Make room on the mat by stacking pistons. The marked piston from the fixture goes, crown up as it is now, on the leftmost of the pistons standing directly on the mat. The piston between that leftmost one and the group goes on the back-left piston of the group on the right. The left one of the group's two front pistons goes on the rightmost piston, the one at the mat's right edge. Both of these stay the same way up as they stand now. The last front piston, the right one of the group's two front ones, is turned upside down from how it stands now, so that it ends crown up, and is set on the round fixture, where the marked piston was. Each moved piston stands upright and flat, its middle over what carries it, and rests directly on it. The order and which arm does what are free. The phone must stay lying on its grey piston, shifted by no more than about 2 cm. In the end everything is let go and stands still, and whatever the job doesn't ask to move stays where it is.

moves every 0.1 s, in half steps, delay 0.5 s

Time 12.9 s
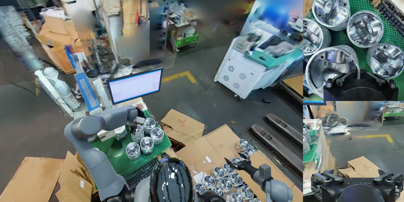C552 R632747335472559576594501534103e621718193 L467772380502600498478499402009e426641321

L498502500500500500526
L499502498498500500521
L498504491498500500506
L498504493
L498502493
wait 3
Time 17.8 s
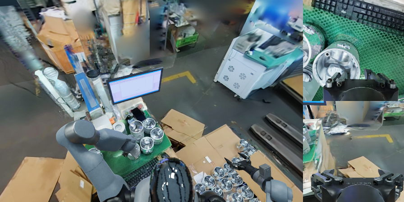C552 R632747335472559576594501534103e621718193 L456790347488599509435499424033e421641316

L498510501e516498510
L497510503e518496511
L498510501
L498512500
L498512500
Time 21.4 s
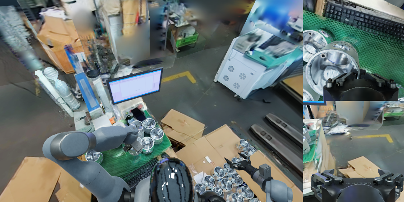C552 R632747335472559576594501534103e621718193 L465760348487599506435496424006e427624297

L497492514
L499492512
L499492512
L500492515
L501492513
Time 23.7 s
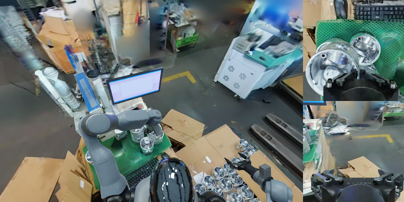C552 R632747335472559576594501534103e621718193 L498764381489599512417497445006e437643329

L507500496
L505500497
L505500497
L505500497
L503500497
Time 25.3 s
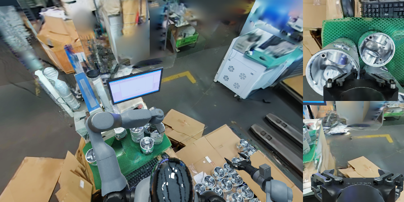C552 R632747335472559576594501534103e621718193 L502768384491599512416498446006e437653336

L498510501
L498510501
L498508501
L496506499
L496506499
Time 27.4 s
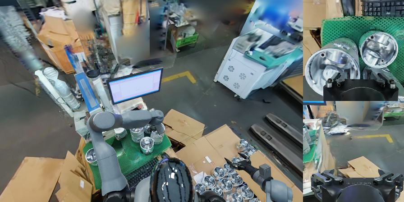C552 R632747335472559576594501534103e621718193 L502772384490599512416498446033e438654337

L504434493
L509412498
L507414498
L506450500
L503482505
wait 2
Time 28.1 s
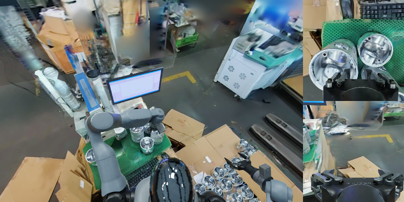C552 R632747335472559576594501534103e621718193 L503762382490599511416498446033e437651334

L496500499503502497500e486502497
L489506493506506491500e454512486
L482510481511510482500e418526473
L486512466515514475500e389540458
L496506450518518469500e378552444
L511498439519522468500e384558436
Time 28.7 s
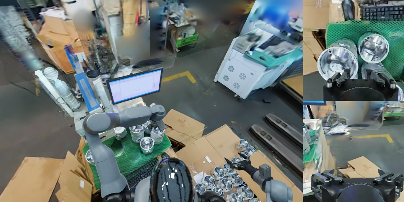C552 R632747335472559576594501534103e621718193 L503756382492599512415499447033e432649330

L520488437520520470500e401556434
L523484442517516473500e424550442
L519486457511510482500e454532460
L509494480504506493500e483514485
L505496495
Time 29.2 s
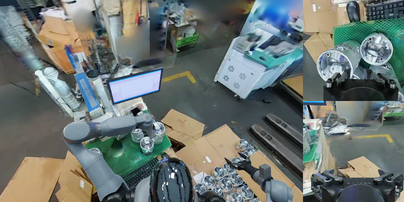C552 R632747335472559576594501534103e621718193 L501756376517595527413527460033e411657320

L501498502
hold
hold
L500504502500498498500e495506497
L496520501499498489500e477528484
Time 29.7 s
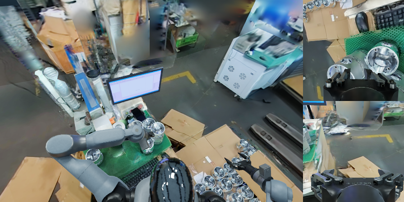C552 R632747335472559576594501534103e621718193 L504754367531589532414541469033e396666310

L488542497498496477500e454556460
L479564484494492467500e438580435
L475576467493490461500e435592414
L475576450492488457500e439594390
L478570431490486456500e449586374
L482556423492484457500e466572366
L485540420491482461500e480554367
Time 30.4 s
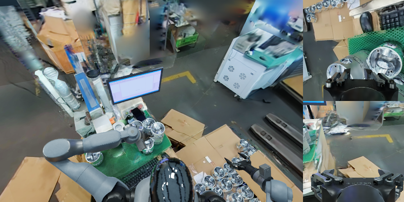C552 R632747335472559576594501534103e621718193 L502760368544583533423554467033e390675301

L489526427492484465500e491538380
L494512443496486474500e499522407
L498502467498490485500e502512443
L500500484500498494500e502502478
L501500496
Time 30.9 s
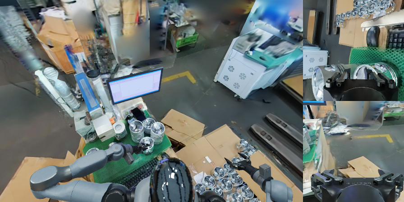C552 R632747335472559576594501534103e621718193 L496775353568563538454577455033e378694274

hold
hold
hold
L483502518504494501500e500504492
L439504561512478501500e504514466
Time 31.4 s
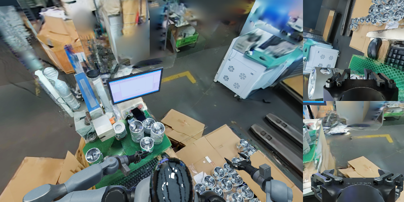C552 R632747335472559576594501534103e621718193 L495776345573554541467581452033e378699258

L376506609523458500500e510532435
L319508636533444500500e521554410
L286512630539436500500e533578403
L282516604542434498500e547602405
L305530568540440496500e562620419
L350542538538448495500e573630440
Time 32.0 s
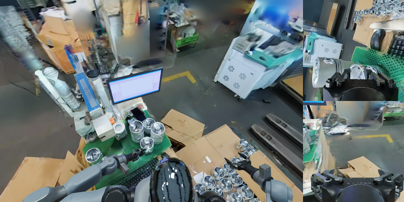C552 R632747335472559576594501534103e621718193 L483776356566549557475586455033e380704251

L402552519533458494500e577628464
L458550510527470492500e574612486
L491538510522480495500e560588499
L506524508513490497500e538554505
L503512505e516522504
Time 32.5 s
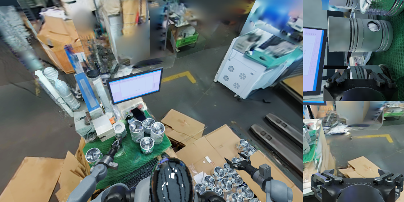C552 R632747335472559576594501534103e621718193 L434780379524518595495598483033e391726231

hold
hold
hold
hold
hold
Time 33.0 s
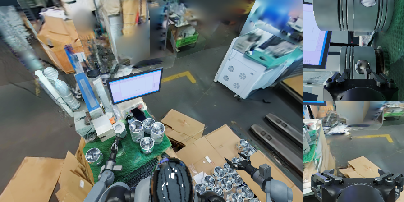C552 R632747335472559576594501534103e621718193 L429788380509502600500600498033e404746227

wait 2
L500500500500500500540
L500500500500500500540
L500500500500500500540
L500500500500500500540
L500500500500500500528
L500500500500500500515
hold
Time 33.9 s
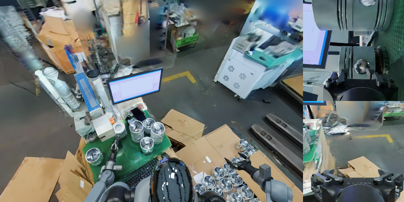C552 R632747335472559576594501534103e621718193 L429788380509501600500600499063e404747227

hold
hold
hold
hold
hold
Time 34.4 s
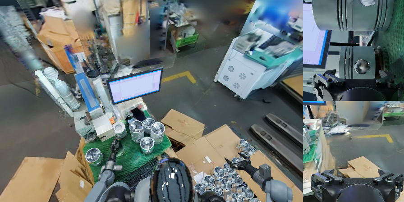C552 R632747335472559576594501534103e621718193 L429788380509501600500600499103e404747227

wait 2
L501500504
L500500508
L500500508
L500500508
L501500511
L501500511
L499502510
L499502510
L499502510
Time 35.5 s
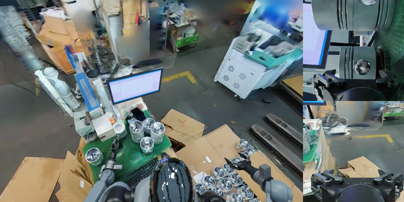C552 R632747335472559576594501534103e621718193 L430788381509501600500600499103e405748228

L500500508
L500502508
L499502510
L498502510
L499500510
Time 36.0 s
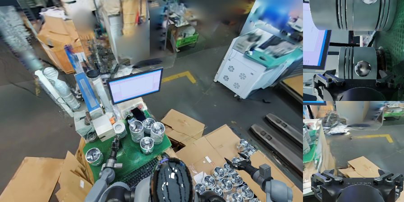C552 R632747335472559576594501534103e621718193 L430788384509501600500600499103e405749230

L499502510
L499500510
L499502506
L500500500
L500500500
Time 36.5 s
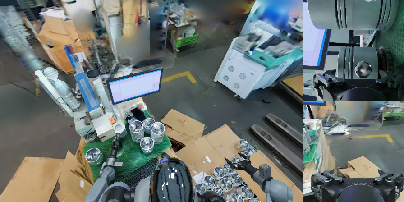C552 R632747335472559576594501534103e621718193 L430788386509501600500600499103e405750232

hold
hold
L500500500500500500460
L500500500500500500460
L500498502500500500460
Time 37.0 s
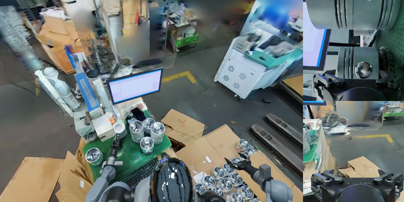C552 R632747335472559576594501534103e621718193 L430788388509501600500600499103e405751233

L500498502500500500460
L500498502500500500460
hold
hold
L500474500
L500450500
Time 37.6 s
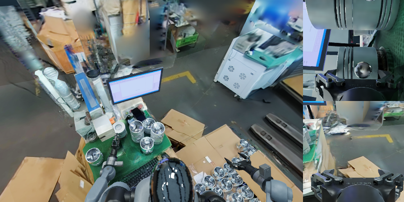C552 R632747335472559576594501534103e621718193 L430788387509501600500600499098e404750232

L500408500
L501370504508500500490
L492350483512502501490
L484360457512504501490
L473390433508502500490
L471398427508502500490
L467396426510502501490
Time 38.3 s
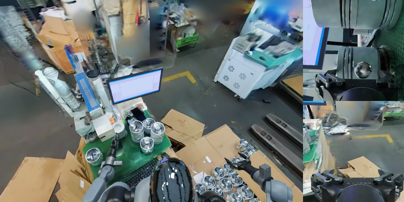C552 R632747335472559576594501534103e621718193 L429780386508507599500600493098e402743228

L467394428510502502490
L484424459508500502490
L500454492508500500490
L511470505508502500490
L507472504508502500490
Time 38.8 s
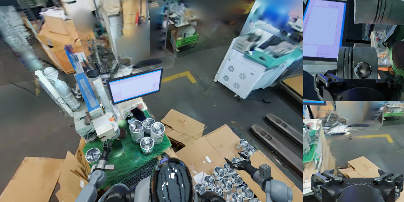C552 R632747335472559576594501534103e621718193 L420758370509505599501600495098e401726213

L507470504508502500490
L505470505508502500490
L503478505
L503486503
L503490503
